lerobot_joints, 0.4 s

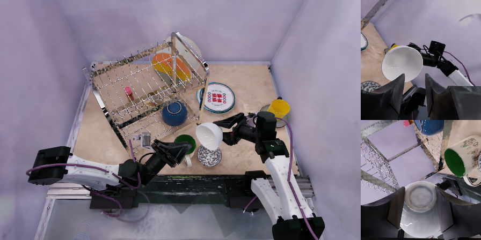R joints 4 40 34 -29 -42 81, 199 -149 225, 56 72 -42, -47 -15 -87, 52. L joints -89 61 17 67 -43 -37, 103 -12 287, 69 -67 28, -58 -28 76, 35. Camera -172 8 955, 49 0 -87, 0 -100 0
{"right_j1.pos": 4.1, "right_j2.pos": 40.1, "right_j3.pos": 34.2, "right_j4.pos": -29.0, "right_j5.pos": -42.3, "right_j6.pos": 80.9, "right_grip.pos": 59, "left_j1.pos": -89.5, "left_j2.pos": 61.2, "left_j3.pos": 16.8, "left_j4.pos": 66.9, "left_j5.pos": -43.0, "left_j6.pos": -36.9, "left_grip.pos": 40}

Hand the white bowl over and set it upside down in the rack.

{"right_j1.pos": 10.5, "right_j2.pos": 40.7, "right_j3.pos": 34.3, "right_j4.pos": -21.7, "right_j5.pos": -32.8, "right_j6.pos": 78.5, "right_grip.pos": 12, "left_j1.pos": -93.8, "left_j2.pos": 56.7, "left_j3.pos": 22.1, "left_j4.pos": 64.1, "left_j5.pos": -43.2, "left_j6.pos": -25.8, "left_grip.pos": 40}
